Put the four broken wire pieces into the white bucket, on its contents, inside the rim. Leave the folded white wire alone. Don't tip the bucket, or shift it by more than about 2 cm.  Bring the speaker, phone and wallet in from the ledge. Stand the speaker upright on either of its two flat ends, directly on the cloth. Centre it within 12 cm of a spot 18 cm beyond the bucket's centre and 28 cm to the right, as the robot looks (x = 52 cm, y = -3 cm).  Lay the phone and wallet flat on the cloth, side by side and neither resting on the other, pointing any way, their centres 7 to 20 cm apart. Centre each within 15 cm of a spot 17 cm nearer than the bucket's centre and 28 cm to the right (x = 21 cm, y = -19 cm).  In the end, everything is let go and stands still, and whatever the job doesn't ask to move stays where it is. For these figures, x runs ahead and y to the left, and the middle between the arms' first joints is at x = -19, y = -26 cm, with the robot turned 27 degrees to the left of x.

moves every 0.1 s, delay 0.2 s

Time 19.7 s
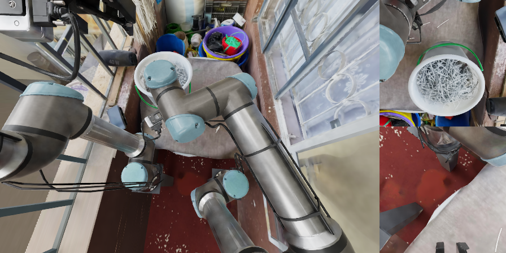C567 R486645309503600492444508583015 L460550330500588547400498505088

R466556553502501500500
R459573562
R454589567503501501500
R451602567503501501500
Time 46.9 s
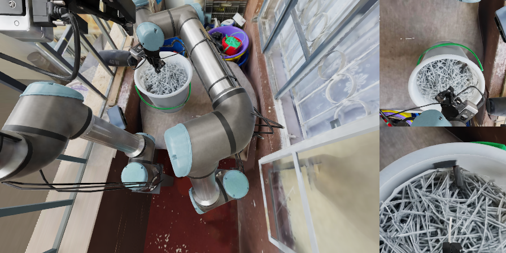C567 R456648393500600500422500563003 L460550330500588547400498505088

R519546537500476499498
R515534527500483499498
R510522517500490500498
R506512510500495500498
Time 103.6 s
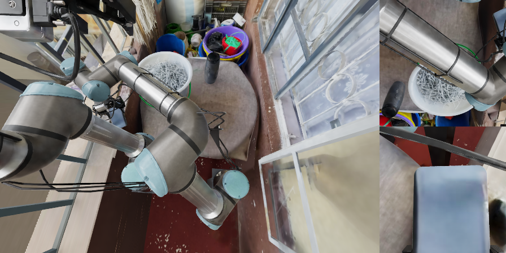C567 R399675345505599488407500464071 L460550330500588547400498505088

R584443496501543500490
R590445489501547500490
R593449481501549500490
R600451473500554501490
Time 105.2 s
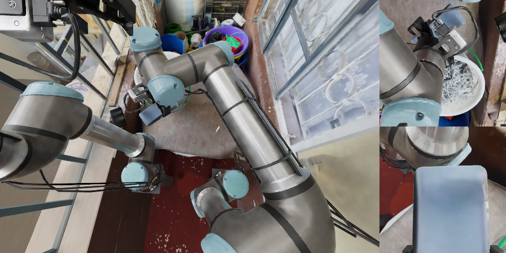C567 R465640332491599493437500578071 L460550330500588547400498505088

R508518509500504500490
R516538519499509500490
R528561528499514500490
R541584534499520501490
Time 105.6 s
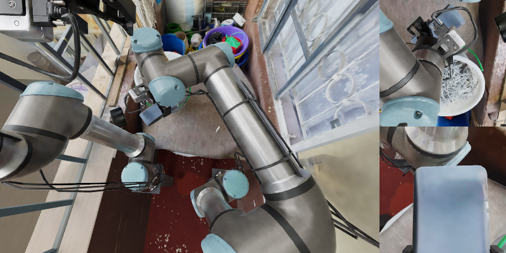C567 R466641333491599493438499579071 L460550330500588547400498505088

R554604535499524501490
R546585526500520501490
R554595520500523501490
R561603512500525501490
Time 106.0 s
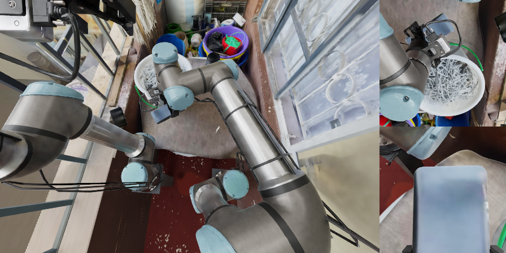C567 R475659341490599494451500587071 L460550330500588547400498505088

R570615502499529501490
R557592498499523501490
R558593487499524501490
R556590478499524501490
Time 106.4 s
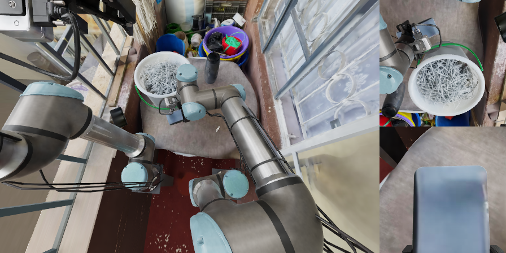C567 R489683345488599497469500595071 L460550330500588547400498505088

R554589469500525501490
R550583464500524501490
R540570464500521501490
R529552469500516501490
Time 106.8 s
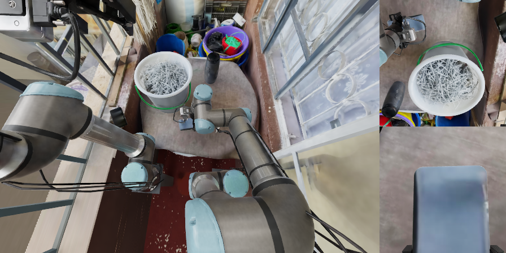C567 R503705341487599499489500599071 L460550330500588547400498505088

R518533478500510500490
R510519486500506500490
R504510492500503500490
R502505496
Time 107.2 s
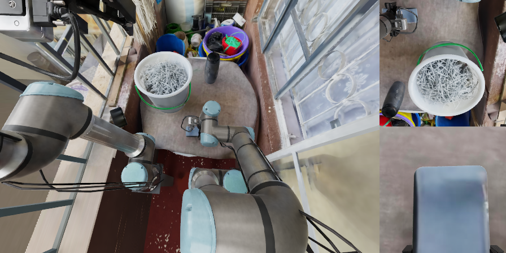C567 R511719334486599501503500600071 L460550330500588547400498505088

R501503498
R500502499
hold
hold
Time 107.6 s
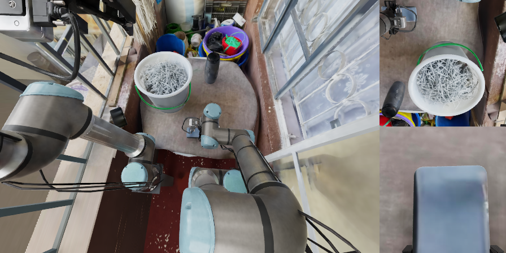C567 R512720333486599501505500600071 L460550330500588547400498505088

R500501498
R500501498
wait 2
R500503499
R500505499
R500506500
R500507500
R500507500
R499507500
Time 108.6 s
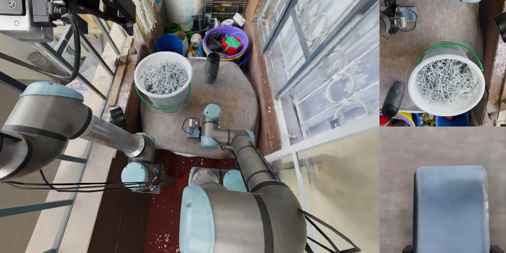C567 R512721333486599501505500600071 L460550330500588547400498505088

R499506500
R499506500
R499505500
R499505500
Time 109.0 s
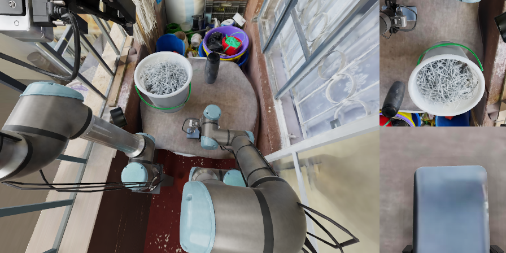C567 R512723333486599501506500600071 L460550330500588547400498505088

R500504500
R500504500
R500504500
R500504500
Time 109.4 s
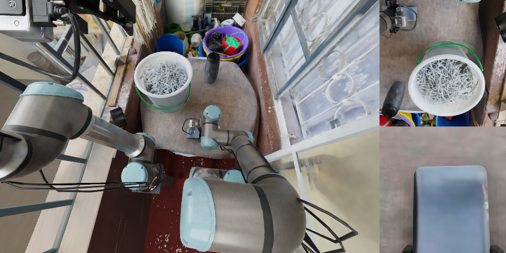C567 R512724333486599501506500600071 L460550330500588547400498505088

R500504500
R500504500
R500504500
R500504500
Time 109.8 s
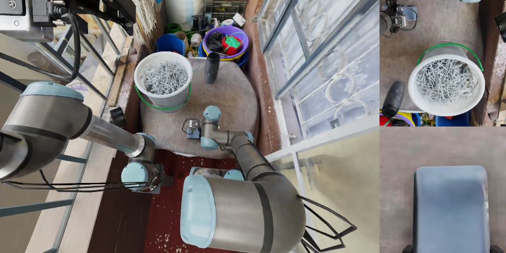C567 R512725333486599501506500600071 L460550330500588547400498505088

R500504500
R500503500
hold
hold
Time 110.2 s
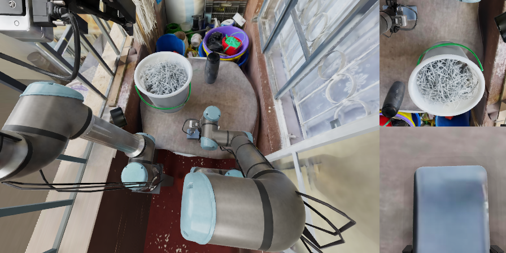C567 R512726333486599501506500600071 L460550330500588547400498505088

hold
R499500500500500500517
R499500500500500500517
R499499500500500500517
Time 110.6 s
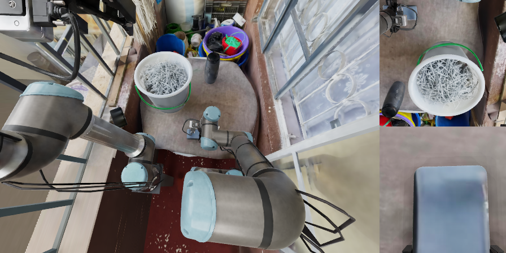C567 R512726333486599501506500600071 L460550330500588547400498505088

R499499500500500500517
R500493500500500500512
R500487500
R500481500
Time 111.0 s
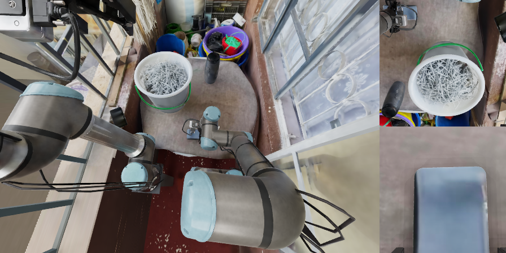C567 R512726333486599501506500600088 L460550330500588547400498505088

R500478501
R500476501
R500476501
R500482501
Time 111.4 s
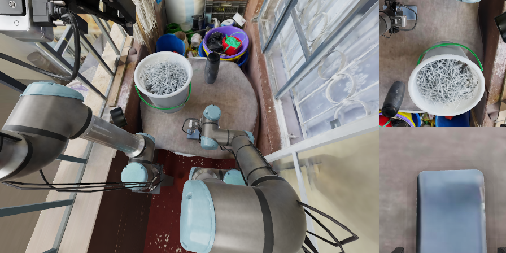C567 R512723333486599501506500600088 L460550330500588547400498505088

R500487501
R500493500
R500496500
R500497500
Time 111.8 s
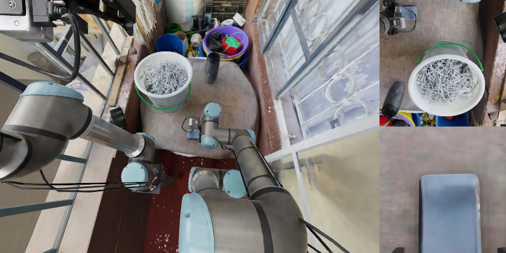C567 R512718333486599501506500600088 L460550330500588547400498505088

R500498501
hold
hold
hold
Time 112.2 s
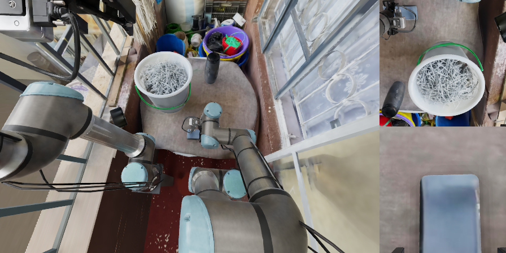C567 R512718333486599501505500600088 L460550330500588547400498505088

R495496503500496500500
R483488510500485500500
R463477519500470499500
R438465526500453499500
R412455529500437498500
R389448525500427498500
R407459517500441499500
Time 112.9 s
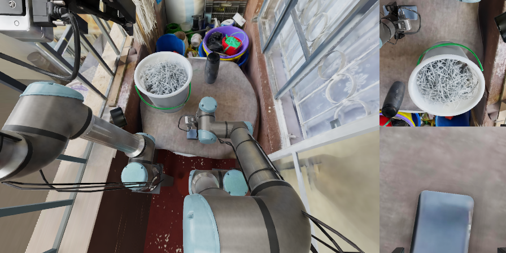C567 R504713337487599498484500599088 L460550330500588547400498505088

R397459507500439499500
R396461497500441499500
R397464490500443500500
R414471487500453500500
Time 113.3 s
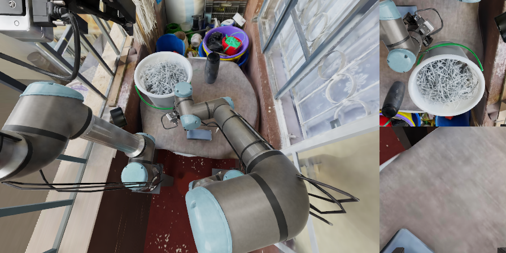C567 R481702342491599492435500576088 L460550330500588547400498505088

R439480488500467500500
R463488491500481500500
R481494494500490500500
R491497497500495500500
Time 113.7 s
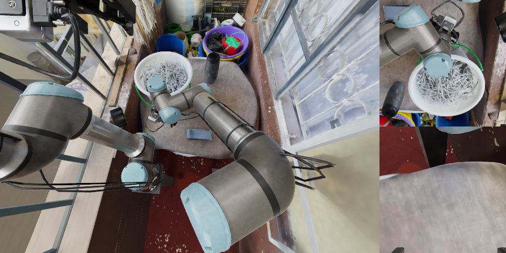C567 R460694339495599489411500545088 L460550330500588547400498505088

R496499498
R498500499
hold
hold
